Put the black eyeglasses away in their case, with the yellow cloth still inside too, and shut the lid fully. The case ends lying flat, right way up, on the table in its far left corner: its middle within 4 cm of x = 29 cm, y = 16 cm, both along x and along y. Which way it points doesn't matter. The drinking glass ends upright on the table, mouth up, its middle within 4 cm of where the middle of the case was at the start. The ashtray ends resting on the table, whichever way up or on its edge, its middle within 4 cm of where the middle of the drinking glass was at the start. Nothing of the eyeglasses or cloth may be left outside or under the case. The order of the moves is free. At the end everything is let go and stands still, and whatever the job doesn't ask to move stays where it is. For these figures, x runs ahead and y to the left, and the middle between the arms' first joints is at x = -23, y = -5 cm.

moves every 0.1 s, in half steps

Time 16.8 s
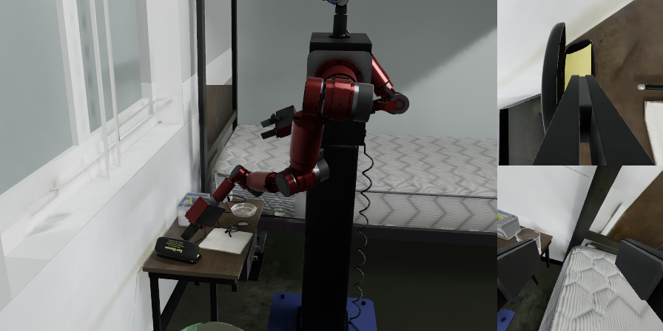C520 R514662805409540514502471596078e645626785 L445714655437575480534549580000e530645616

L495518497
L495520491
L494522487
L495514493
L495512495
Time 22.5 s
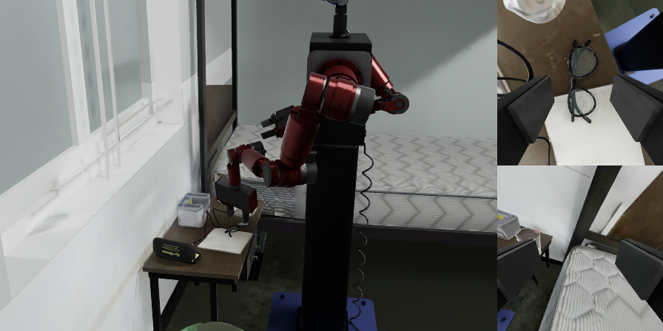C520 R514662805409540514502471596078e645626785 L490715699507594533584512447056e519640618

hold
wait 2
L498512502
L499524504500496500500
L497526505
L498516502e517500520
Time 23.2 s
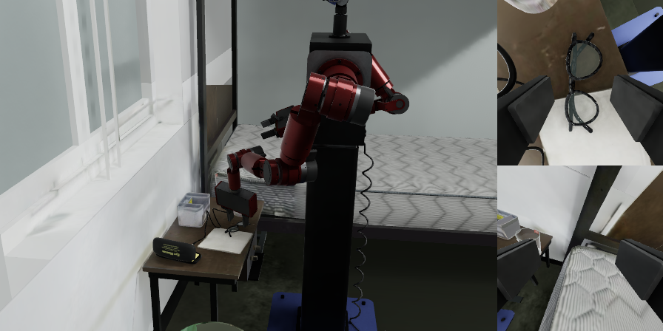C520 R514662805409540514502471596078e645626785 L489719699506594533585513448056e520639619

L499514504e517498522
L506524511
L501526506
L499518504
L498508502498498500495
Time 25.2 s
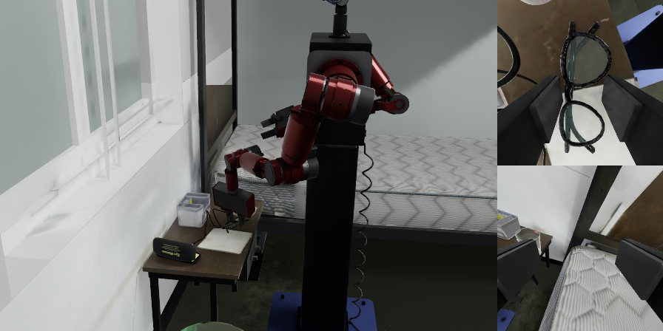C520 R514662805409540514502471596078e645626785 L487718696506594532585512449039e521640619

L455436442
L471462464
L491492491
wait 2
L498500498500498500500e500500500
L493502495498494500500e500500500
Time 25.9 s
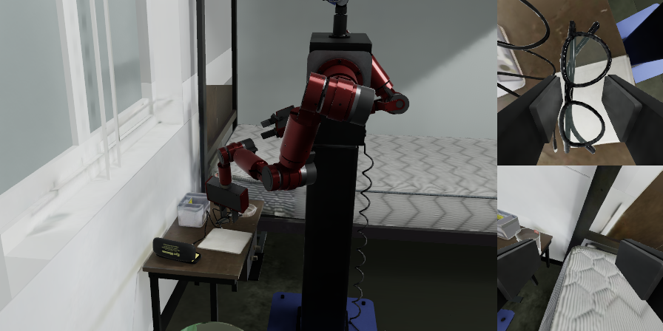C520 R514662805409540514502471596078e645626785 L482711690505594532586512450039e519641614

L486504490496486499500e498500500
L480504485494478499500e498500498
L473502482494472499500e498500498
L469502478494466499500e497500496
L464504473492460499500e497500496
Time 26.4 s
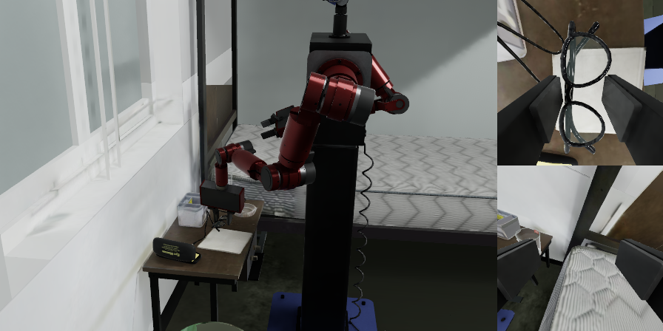C520 R514662805409540514502471596078e645626785 L476712686500596528595509470039e518641613

L461504469492456501500e497500496
L459502467494454501500e497500496
L457502464494452501500e497498496
L454500462494448503500e496498499
L454500460495446505500e495498497
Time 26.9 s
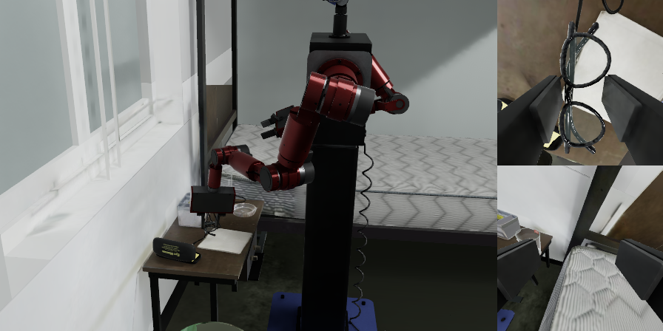C520 R514662805409540514502471596078e645626785 L463713675486597518597510521039e518641612

L454500458495446505500e495498497
L454496458497446505500e496498499
L456494460499446506500e497498496
L458494461501448508500e497500494
L462492461501452510500e497500494
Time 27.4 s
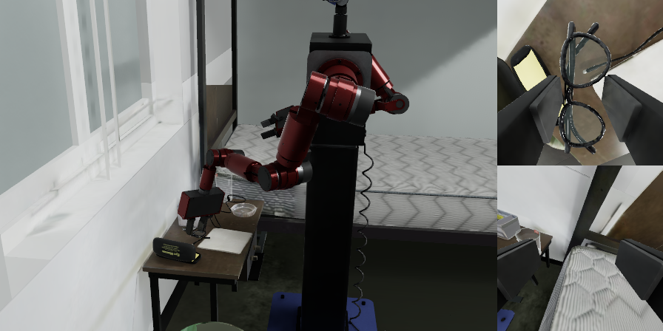C520 R514662805409540514502471596078e645626785 L451712664474596506573515567038e516640612

L464492463501454510500e497500496
L467494464501456508500e496498499
L469492468503462508500e496498499
L474490473503466510500e498500498
L479492477503470508500e498500498
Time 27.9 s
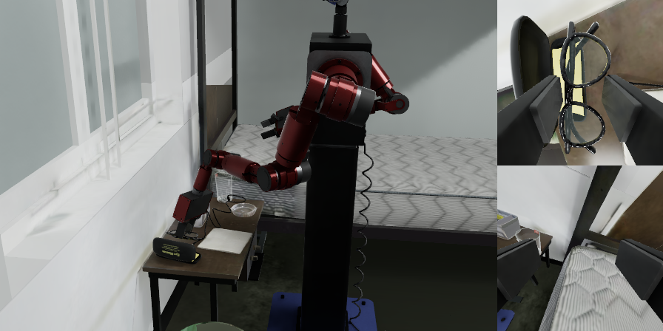C520 R514662805409540514502471596078e645626785 L443710655466594497541518589038e516640611

L483494482503478506500e498498500
L488496486501484504500e498500500
L493498491500490502500e498500500
L496498499e500500498
hold
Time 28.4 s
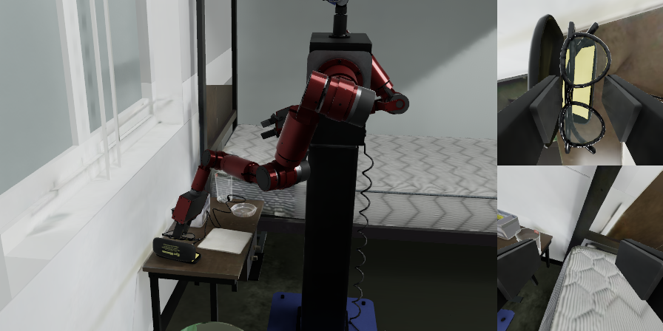C520 R514662805409540514502471596078e645626785 L441709653464593494531518593038e515640611

hold
hold
hold
L499510496500500500490
L497522494
L497528492500500500495
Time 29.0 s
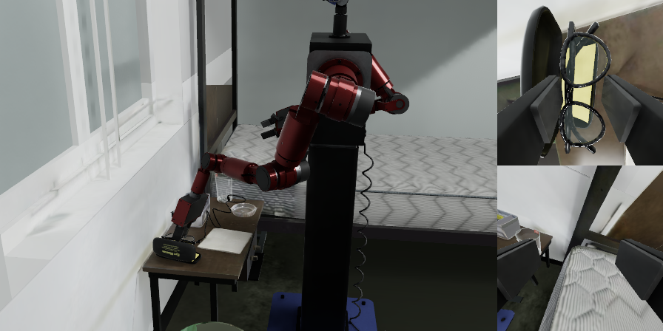C520 R514662805409540514502471596078e645626785 L440712652464593494531518593038e515640611

L497520494500500502494
L497518490500500500494
L498524488500500500504
L497518490
L499516490
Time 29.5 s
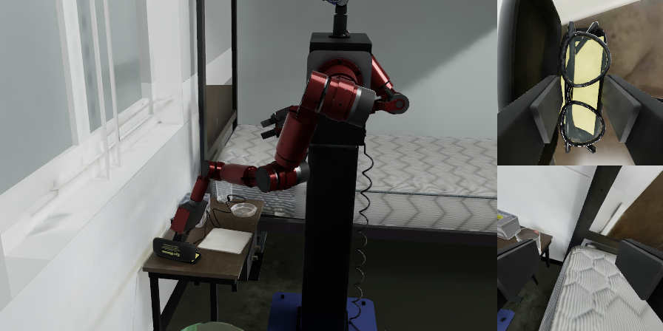C520 R514662805409540514502471596078e645626785 L440717650463593494531518593038e515640609

L497518490
L497514492
L499508494
L500504498500500500514
L500500500500500500508
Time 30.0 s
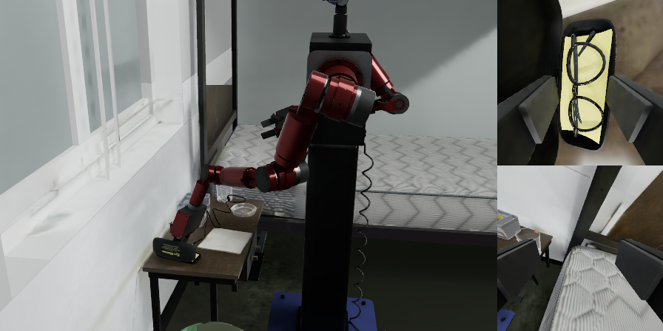C520 R514662805409540514502471596078e645626785 L439720649463593494531518593047e515640609

hold
hold
hold
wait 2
L503490504
L505482509
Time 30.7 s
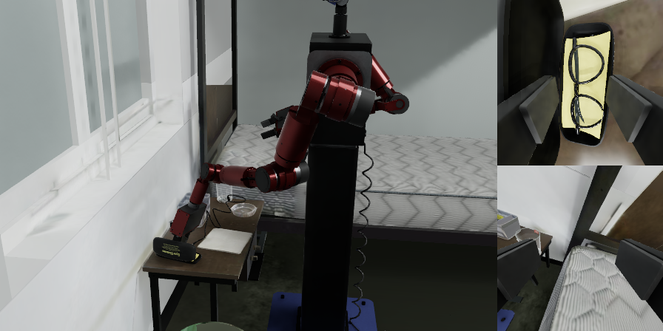C520 R514662805409540514502471596078e645626785 L439718649463593494531518593047e515640609

L507448519
L510414527
L501436518516506496532
L490466503529510492532
L486474488531506492515
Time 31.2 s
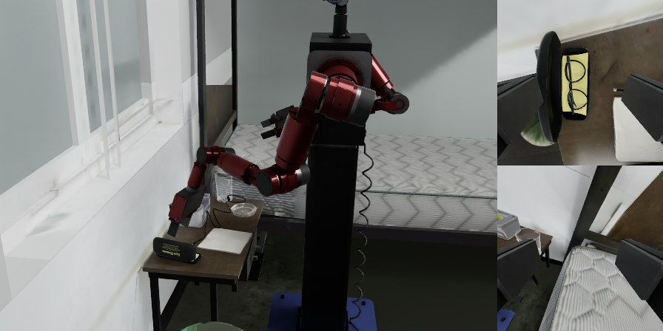C520 R514662805409540514502471596078e645626785 L440704653467594506535507593078e516641606

L486474490531506492500
L491486491516504496500
L495496493
hold
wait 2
L497504490508502497500
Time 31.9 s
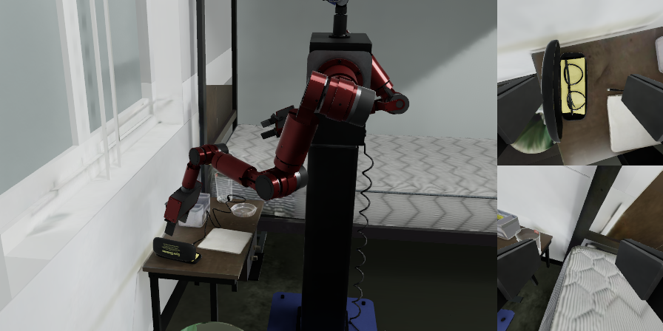C520 R514662805409540514502471596078e645626785 L438701652471593521538491592078e515642600

L491508481517502494500
L488510475519500491500
L494506483509498495500
L497512492508498497500
L500522500515500494500
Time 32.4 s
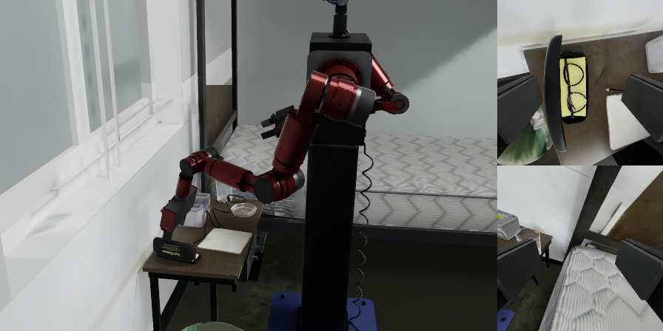C520 R514662805409540514502471596078e645626785 L437704649477591534538476590078e514642596

L503516504508500497500
L504504512
L509502521
L509504521496500501500
L511508523492500503500
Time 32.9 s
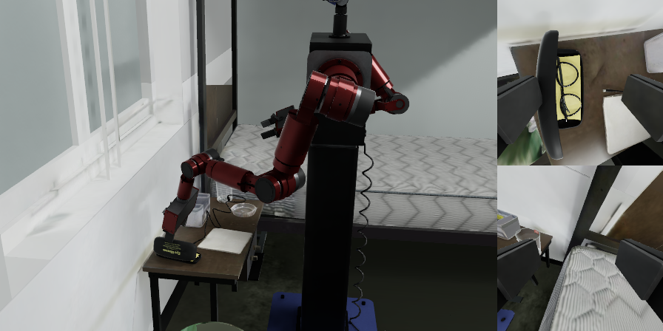C520 R514662805409540514502471596078e645626785 L438706652476591533538477590078e515643597

L512510525490500503500
L508508517494500501500
L508508515494500503500
L509512519491500505500
L508508515494500501500
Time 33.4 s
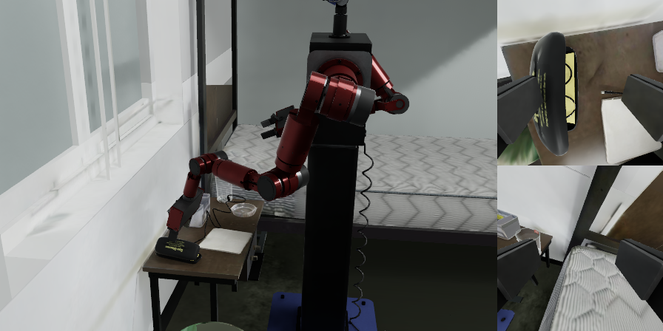C520 R514662805409540514502471596078e645626785 L440709657473593526538485591078e516643602

L508510515494500501500
L506516517491500505500
L506510513494500503500
L506512513494500501500
L506520515490500503500
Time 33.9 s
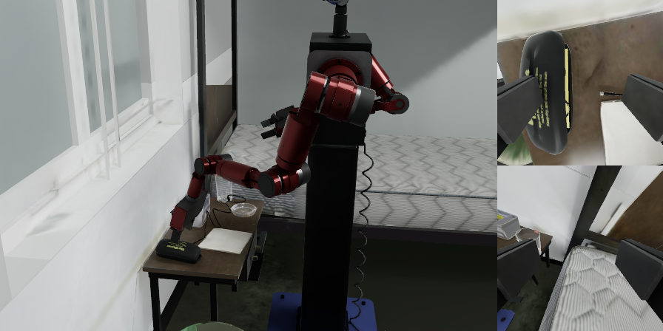C520 R514662805409540514502471596078e645626785 L442713660471594519538493592078e517642606

L506512511494502503500
L505512509494500503500
L503520510488500504500
L505514509492500503500
L501490506
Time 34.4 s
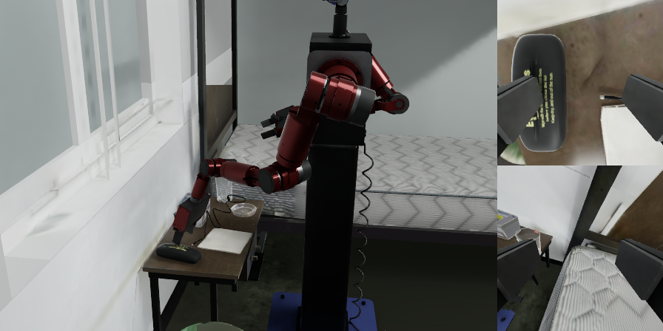C520 R514662805409540514502471596078e645626785 L442715662468594513538501592078e517642609

L502478502
L496460470505502507477
L491450437508502513477
L495454434503498508470
L495450448500498502475
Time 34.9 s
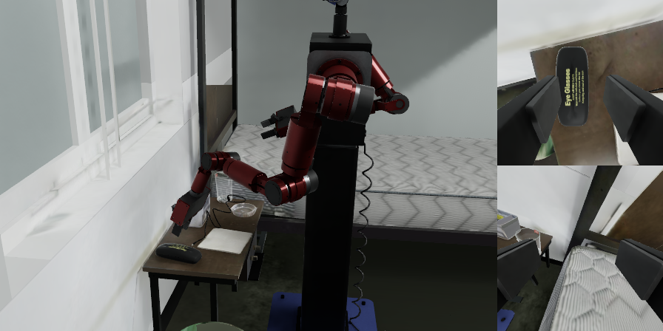C520 R514662805409540514502471596078e645626785 L441703651462591516539500592039e522646601

L495470477500500500492
L497494494
hold
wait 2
R492512489496498501500e492508503
R472540457486494498500e475528510
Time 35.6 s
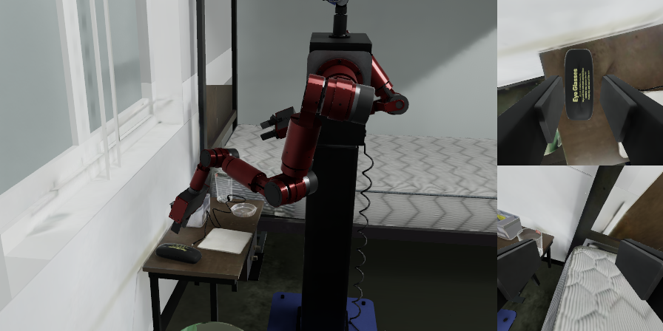C520 R512665802409541511500474597078e642628786 L441701650463591516539500592035e521646599

R449572422477490495500e450552519
R431592397473484494500e427566528
R426600389474482489500e412570533
R428596401480484487500e405562531
R437586422486488488500e409550529
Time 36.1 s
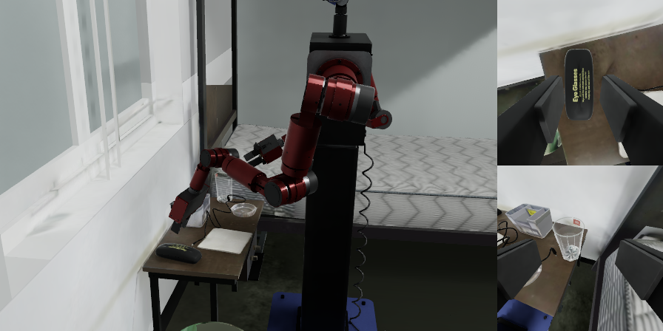C520 R495691776414550489486498599078e624643792 L441701650463591516539500592035e521646599

R450566448493490491500e425534525
R470538474499494494500e454520517
R487512494e481508507
R496502499
hold
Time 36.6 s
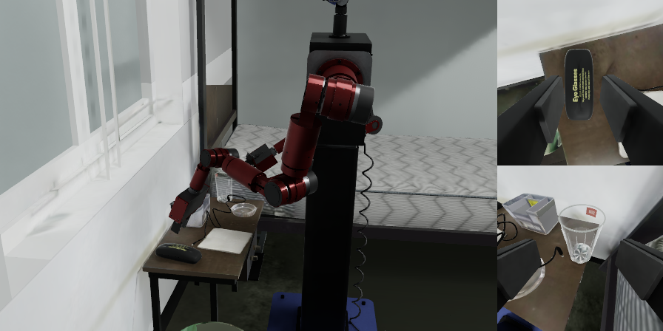C520 R490698770417553485483500599078e614648795 L441701650463591516539500592035e521646599

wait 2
R490504499
R478510499
R474510500
R473510498
R473510498
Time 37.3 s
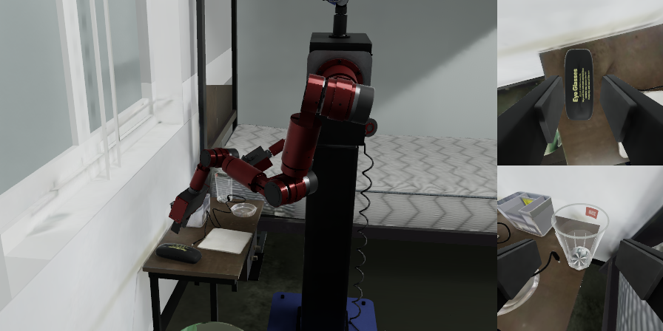C520 R485701770417553485483500598078e609649795 L441701650463591516539500592035e521646599

R473510498
R476508499
R475510497
R475514495
R477514495
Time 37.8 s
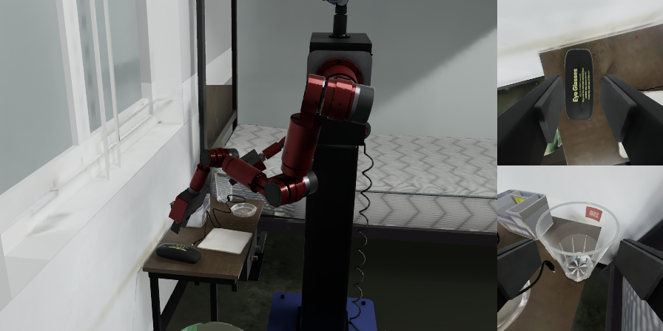C520 R478704769417553485482500598078e602652793 L441701650463591516539500592035e521646599

R477512495
R475512495
R475514495
R475514495
R479510497
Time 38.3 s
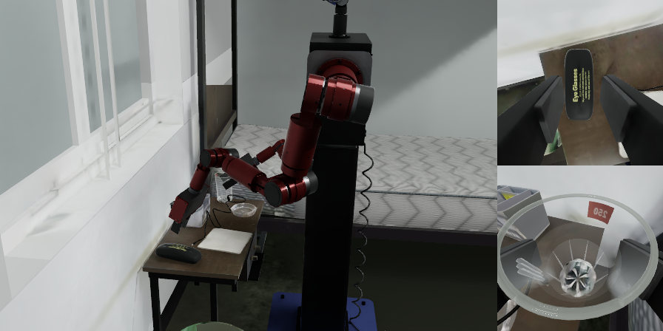C520 R472708768417553485483500598078e596653790 L441701650463591516539500592035e521646599

R490504497498500500494
R498500498498500500494
R500500500500500500488
R500500502500500500488
R500500502500500500490
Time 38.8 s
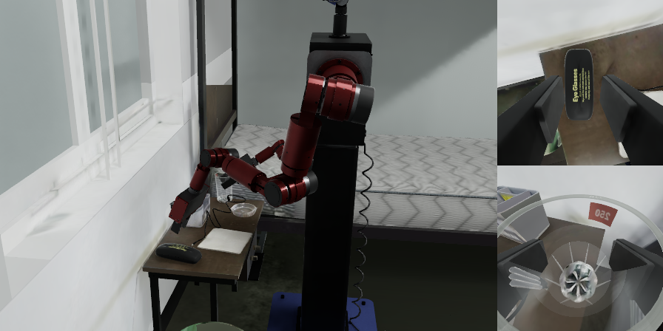C520 R471708768417553485482500598065e595653790 L441701650463591516539500592035e521646599

R500500500500500500492
R500500500500500500494
R500500500500500500494
R500494500500500500504
R500488500
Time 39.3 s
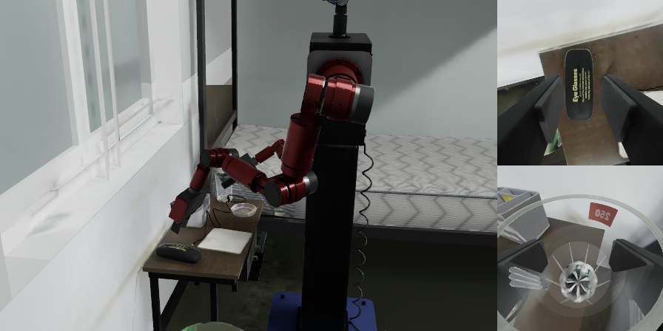C520 R471708768417553485483500598064e595653791 L441701650463591516539500592035e521646599

R500456500
R500426500
R519410491
R536402485
R525446488
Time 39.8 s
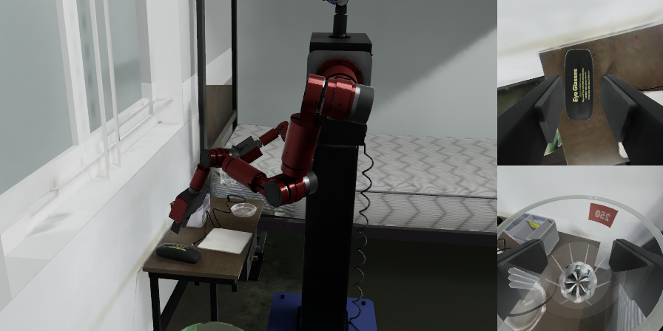C520 R475688766417553485483500599065e598651800 L441701650463591516539500592035e521646599

R505488495
hold
hold
R495498480498496502500e492502499
R482490428494484503500e465504497
R469480367492470501500e431508496
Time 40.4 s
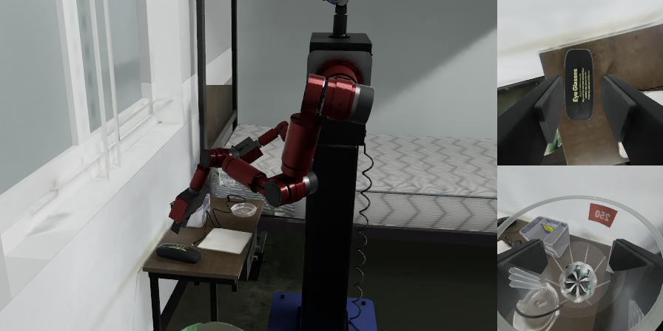C520 R473686755418552476474503596065e593651800 L441701650463591516539500592035e521646599

R467470325492458503500e402504493
R477466309495450505500e390498491
R493472317501450504500e384488490
R504482340505454503500e387480489
R509494376508460503500e402474489
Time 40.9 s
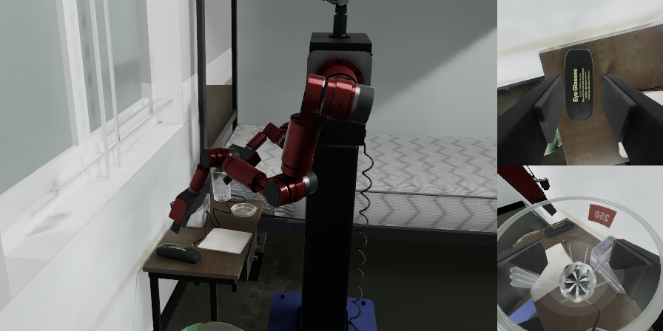C520 R472682708436551442435504576065e566649798 L441701650463591516539500592035e521646599

R510500416510470503500e426476490
R506500457508482503500e457484494
R500498486504494501500e484494498
hold
hold
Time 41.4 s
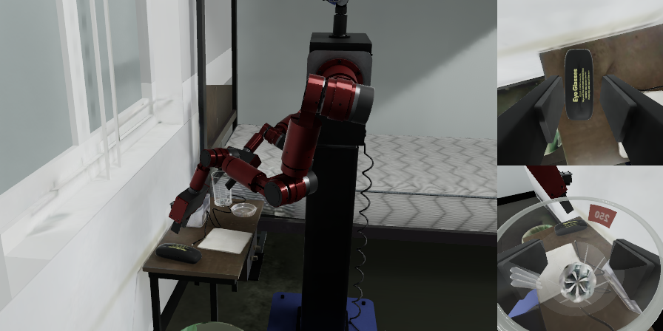C520 R473682699442554438427500568065e556646796 L441701650463591516539500592035e522646600

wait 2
L511478537503512504500e504500512
L544418625511538509500e508496543
L585350704520562515500e512488575
L612304723526572525500e517482591
L614306680528566524500e518478582
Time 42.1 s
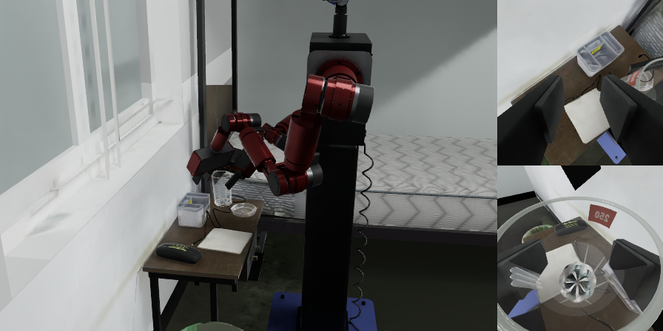C520 R473682699442553438427500568065e556646796 L460667690465581546577498563035e524644613

L579366606521542517500e512484555
L532446540509514507500e505492522
L507492507
hold
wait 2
L498526502e505506491
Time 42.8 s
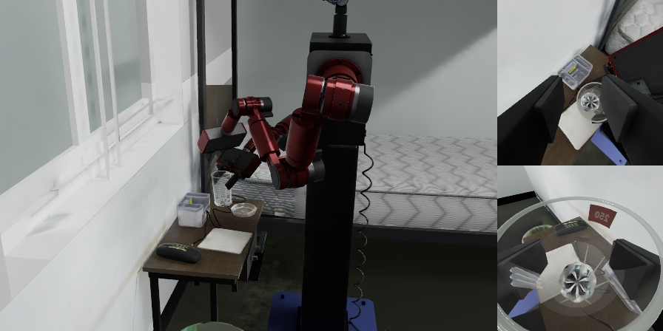C520 R473682699442553438427500568065e556646796 L467656699467576556585498553035e526643619

L495584505e522522473
L500628498e535532459
L507610491e530526466
L507552491e514512484
L503512495
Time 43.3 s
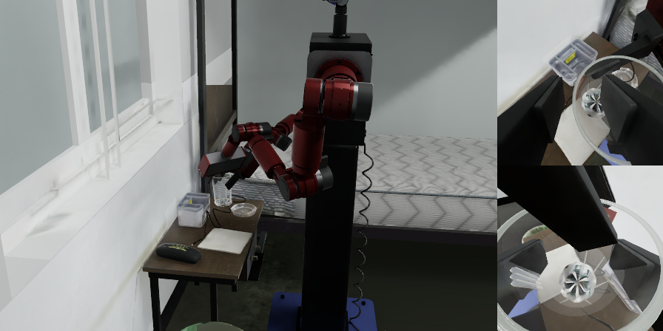C520 R473682699442553438427500568065e556646796 L467676699467576555585498553035e531648612

hold
hold
hold
L500500500500500500466
L500500500500500500466
L500500500500502500483
